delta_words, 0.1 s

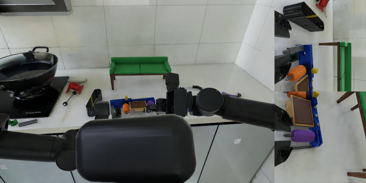R 78 528 630, -28 69 66, 96 26 14, 19. L -128 523 596, -4 29 96, 100 1 4, 36. Camera 562, 0 55 83, 100 0 0

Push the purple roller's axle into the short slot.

R right 2 up 11 near 9 tipaway 0 open 1 L right 22 up 26 near 14 tipnear 3 cw 1 tipright 1 open 10
